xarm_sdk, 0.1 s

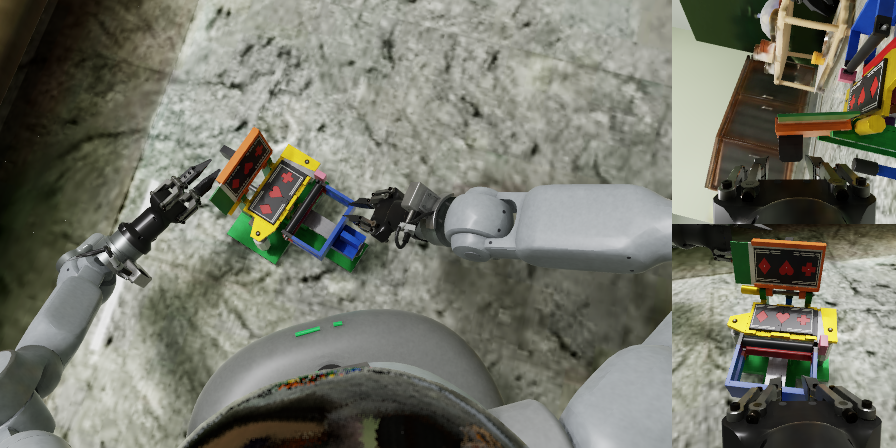R 388 -87 214, 39 54 -75, 81 -59 0, 22. L 513 147 224, 53 -84 7, -16 -19 -97, 40. Camera 115 -5 1261, 24 -5 -97, -20 -98 0
right.set_servo_cartesian([388.1, -86.8, 214.0, -179.9, -41.5, 53.9])
right.set_gripper_position(191)
left.set_servo_cartesian([512.6, 146.6, 224.4, -85.6, -13.5, -148.9])
left.set_gripper_position(353)

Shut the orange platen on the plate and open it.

right.set_servo_cartesian([388.1, -86.7, 214.0, -179.9, -41.5, 53.9])
right.set_gripper_position(196)
left.set_servo_cartesian([505.7, 154.5, 220.5, -86.1, -13.8, -148.8])
